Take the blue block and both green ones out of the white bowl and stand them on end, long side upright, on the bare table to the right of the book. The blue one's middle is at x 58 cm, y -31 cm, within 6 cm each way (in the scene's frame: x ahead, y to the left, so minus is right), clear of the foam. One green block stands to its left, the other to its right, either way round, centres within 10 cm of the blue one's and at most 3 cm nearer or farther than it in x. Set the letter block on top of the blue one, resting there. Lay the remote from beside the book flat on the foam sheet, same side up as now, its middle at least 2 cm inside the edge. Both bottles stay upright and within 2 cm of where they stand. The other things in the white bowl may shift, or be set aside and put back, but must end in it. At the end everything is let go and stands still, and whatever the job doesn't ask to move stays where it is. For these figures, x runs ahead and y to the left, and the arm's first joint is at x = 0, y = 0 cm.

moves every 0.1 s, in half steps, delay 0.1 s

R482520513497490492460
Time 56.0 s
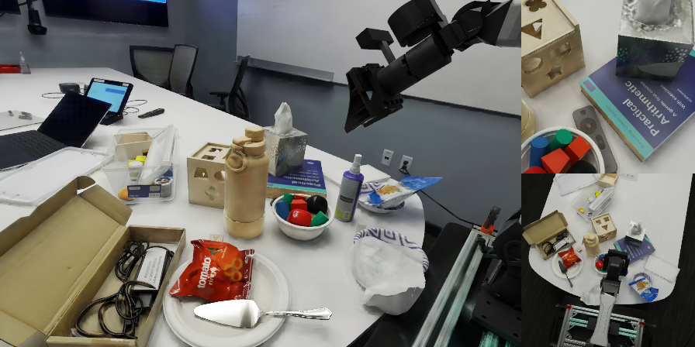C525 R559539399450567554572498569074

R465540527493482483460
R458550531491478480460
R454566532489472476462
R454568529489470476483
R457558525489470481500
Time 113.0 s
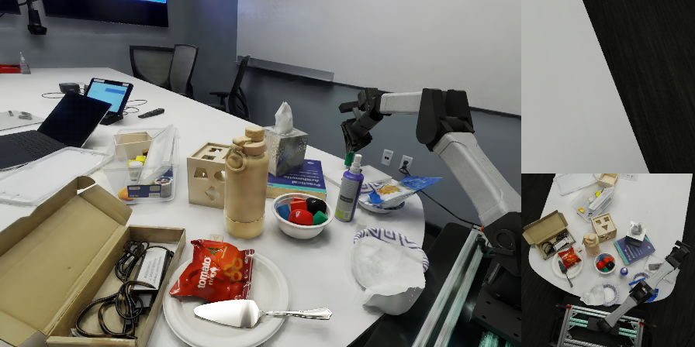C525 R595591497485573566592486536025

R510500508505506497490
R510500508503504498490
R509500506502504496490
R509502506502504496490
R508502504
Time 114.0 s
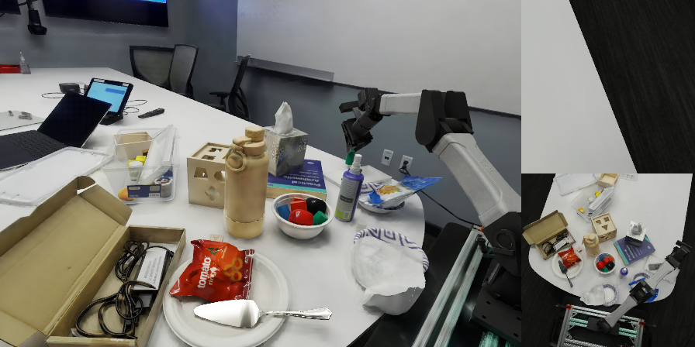C525 R597591499488572568593484534025

hold
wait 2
R499508498
R499514498
R499514498
R499516498
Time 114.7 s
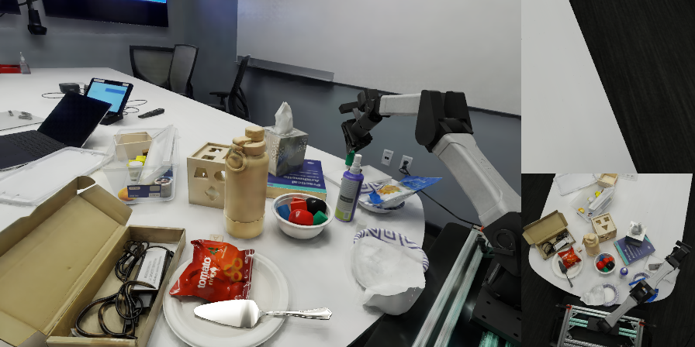C525 R597592499488572568593484534025

R499516498
R499516498
R499522496
R499520498
R499520496
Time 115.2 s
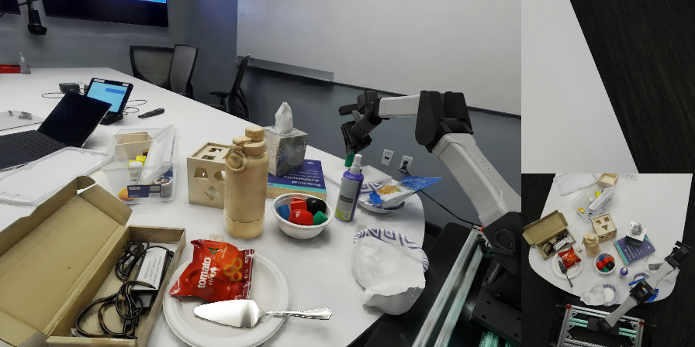C525 R596593499488571569593484533025

R500526493
R499530491
R501532487493500500490
R500500500500500500490
R500500500
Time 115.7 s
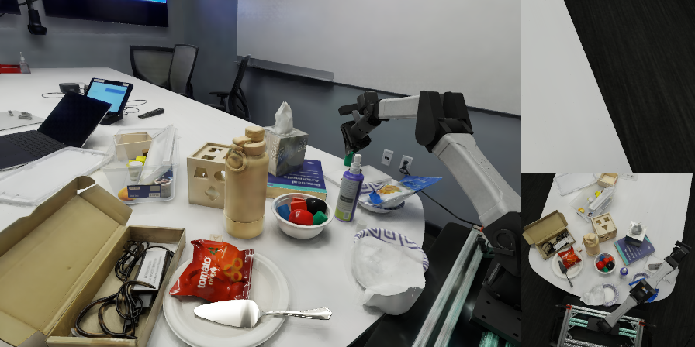C525 R596593501487569571593483533025

hold
hold
hold
hold
hold
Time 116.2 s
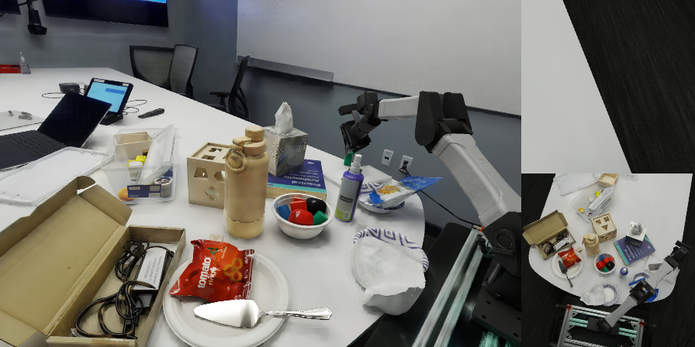C525 R596593501487569572593483533025

R501502494
R501502494
R499502496500500500519
R499502496500500500519
R499502496498500501515
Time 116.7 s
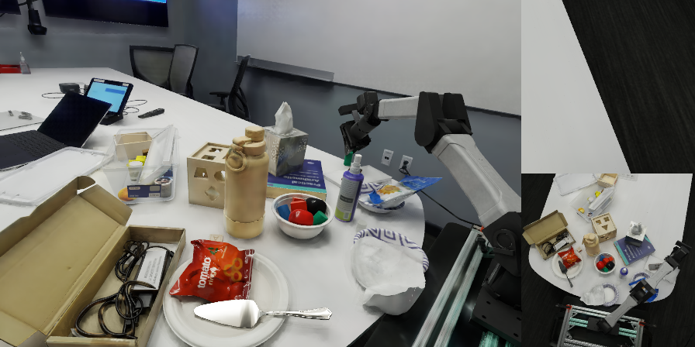C525 R596594501487569571593483533046

hold
R500494500
R500492500
R498494501
R495452475
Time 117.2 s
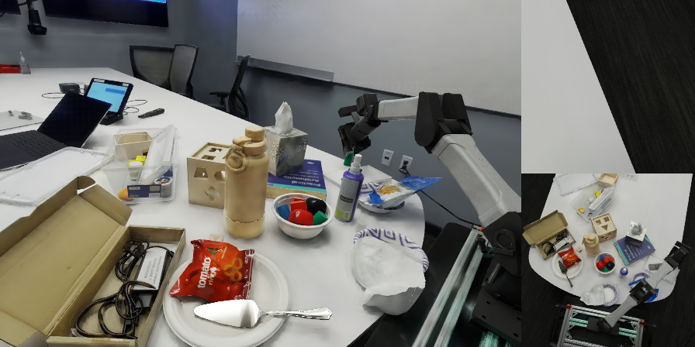C525 R596595500488570570593483533043

R491410448503496501500
R475394432504492502500
R461374447513490505500
R445382455515488507500
R444416468513488505500
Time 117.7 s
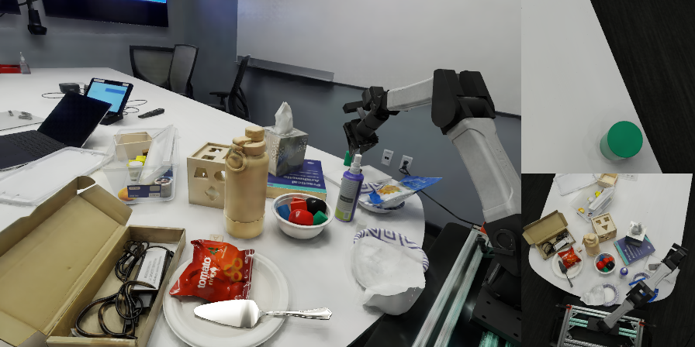C525 R597586487488574566592484535043

R443442459507488507500
R446454447502488506500
R447448437500488507500
R453440453505490507500
R449432450506490508500
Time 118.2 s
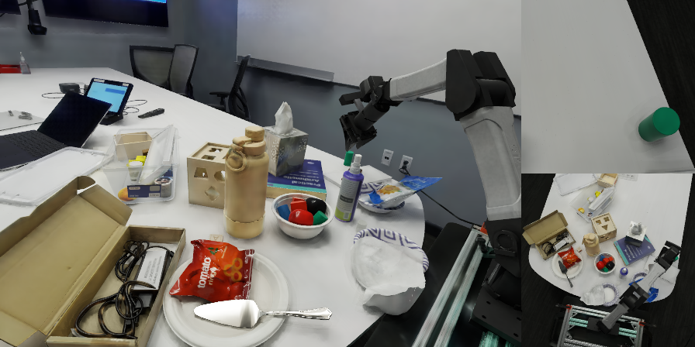C525 R588579477482574565590486541043

R449434443505488507500
R448440432500488507500
R454450444500490507500
R454450440500490507500
R455452434497490507500
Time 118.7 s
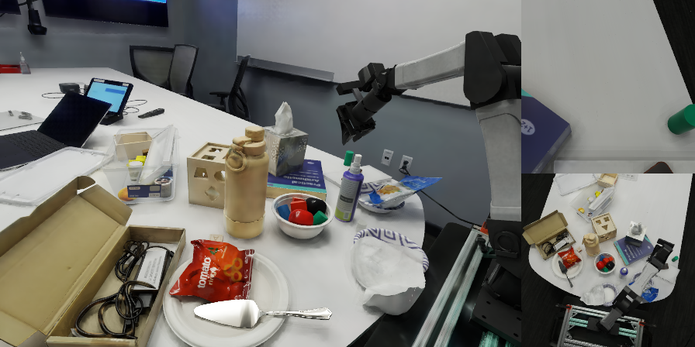C525 R581570467477573564588487546043

R451452422496488505500
R455456439497490507500
R455454434497490507500
R457456430496490505500
R456458419493490505500
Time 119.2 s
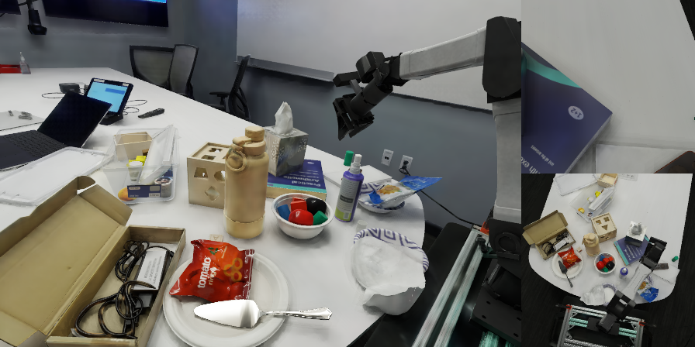C525 R573563456472573562585489552043

R462464431495492503500
R464462430495492503500
R466464426494492502500
R464464416491490501500
R470468428494492502500
